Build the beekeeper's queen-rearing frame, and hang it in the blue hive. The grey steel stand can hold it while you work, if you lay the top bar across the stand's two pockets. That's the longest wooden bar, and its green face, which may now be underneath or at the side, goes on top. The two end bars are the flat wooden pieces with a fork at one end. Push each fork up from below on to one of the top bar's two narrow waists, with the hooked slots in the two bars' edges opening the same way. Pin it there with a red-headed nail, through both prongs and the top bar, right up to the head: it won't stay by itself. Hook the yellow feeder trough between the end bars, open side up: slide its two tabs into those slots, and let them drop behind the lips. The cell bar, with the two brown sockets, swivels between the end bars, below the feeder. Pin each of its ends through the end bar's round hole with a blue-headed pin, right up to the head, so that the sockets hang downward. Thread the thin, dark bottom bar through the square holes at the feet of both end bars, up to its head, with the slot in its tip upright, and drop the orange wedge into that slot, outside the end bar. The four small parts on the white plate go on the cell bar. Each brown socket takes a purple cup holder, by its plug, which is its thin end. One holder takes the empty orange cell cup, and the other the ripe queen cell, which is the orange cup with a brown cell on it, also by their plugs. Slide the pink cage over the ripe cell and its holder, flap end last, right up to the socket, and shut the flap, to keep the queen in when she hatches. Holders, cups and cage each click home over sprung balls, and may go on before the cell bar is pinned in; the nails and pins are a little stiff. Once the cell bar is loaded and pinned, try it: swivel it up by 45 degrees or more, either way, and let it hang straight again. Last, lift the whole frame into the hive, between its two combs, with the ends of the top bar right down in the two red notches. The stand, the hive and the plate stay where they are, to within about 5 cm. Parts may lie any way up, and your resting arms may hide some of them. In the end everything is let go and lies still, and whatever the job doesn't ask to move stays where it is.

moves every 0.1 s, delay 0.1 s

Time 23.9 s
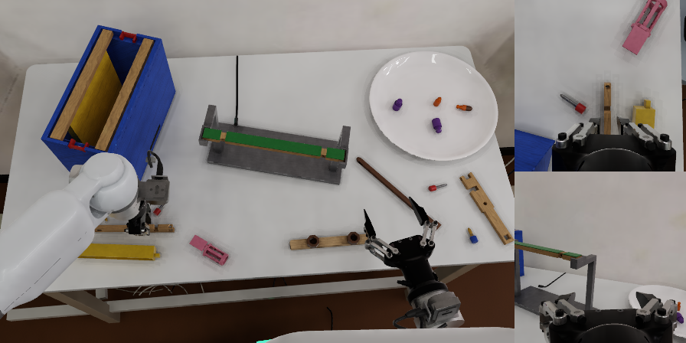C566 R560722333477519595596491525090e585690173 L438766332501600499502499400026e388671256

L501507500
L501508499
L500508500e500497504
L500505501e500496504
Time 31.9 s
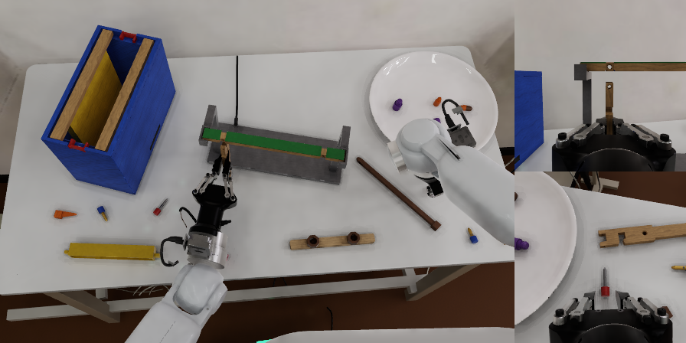C566 R600766358536593512529501404031e615661279 L482736368518499598598500482010e429711219

R502508499e498499503
R504507500
R502504500
R501502499
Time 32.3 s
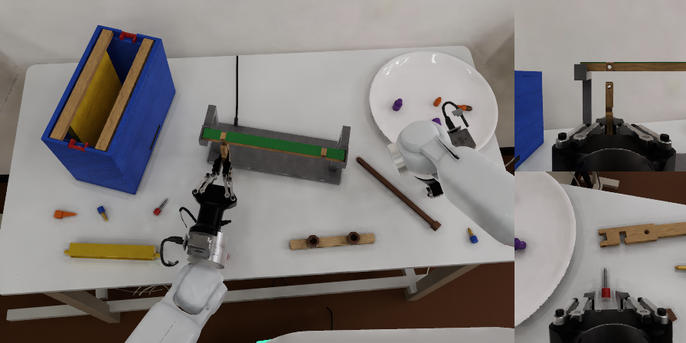C566 R601768359536593512529501404031e615661279 L482736368518499598598500482010e429711219

R500501498
R500501498
R500501498
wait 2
R500500499500500500469
R500500500500500500469
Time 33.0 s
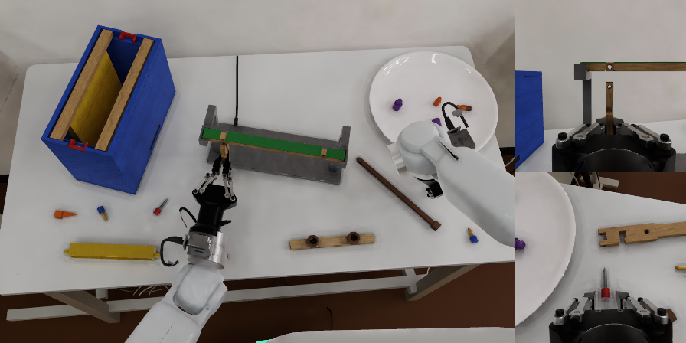C566 R601769359536593512529501404026e614661279 L482736368518499598598500482010e429711219

R501500500500500500480
R501500500500500500489
R501500500500500500489
R501500500500500500489
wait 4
R499485500
R498471500
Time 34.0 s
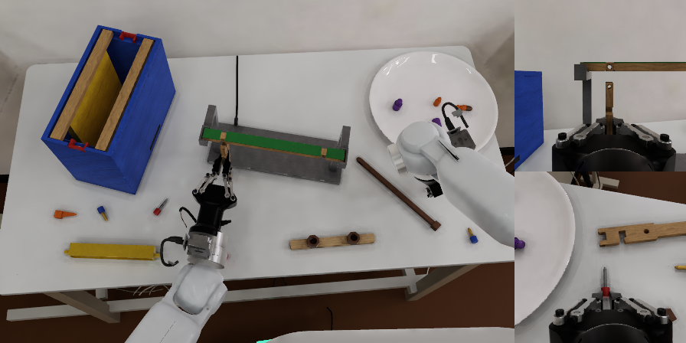C566 R601768358536593511529500404012e615660279 L482736368518499598598500482010e429711219

R486469500503497501490
R475476497506494502490
R471482492505494502490
R470485491505494503490
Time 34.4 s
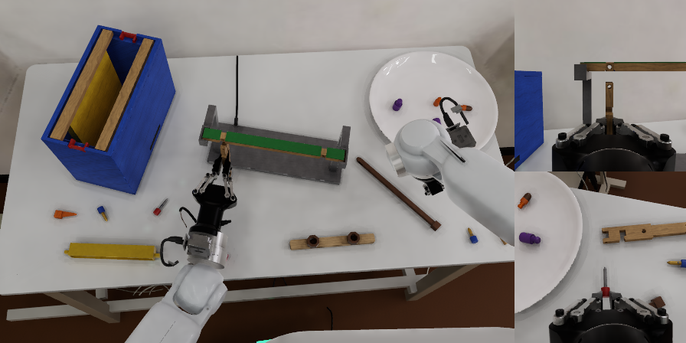C566 R594758357534593517533505406012e619657277 L482736368518499598598500482010e429711219

R468487490505493503490
R467487490506492503490
R480492494503495501490
R480493493503496501490
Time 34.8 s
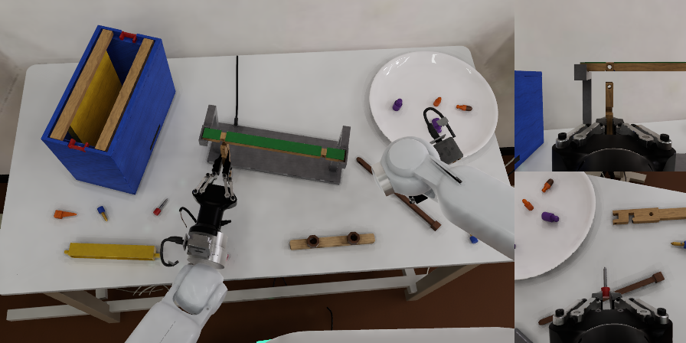C566 R582753353528592526541513410012e622655274 L482736368518499598598500482010e429711219

R473489492505495502490
R464487490506492504490
R479493494503495502490
R480493493503496501490
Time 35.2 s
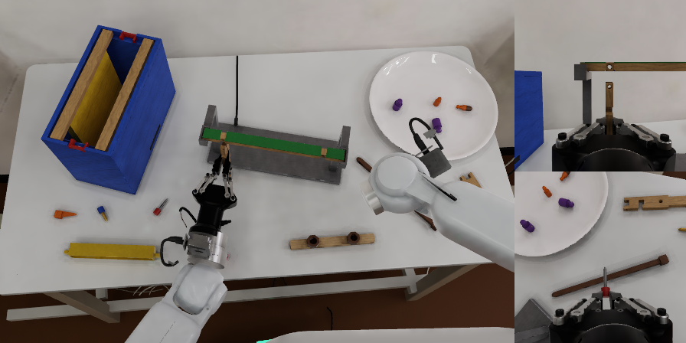C566 R572749350522591534547520414012e623655272 L482736368518499598598500482010e429711219

R472489492505494502490
R463487489505492504490
R479493493503496502490e500508495
R480493494504496502490e499510495
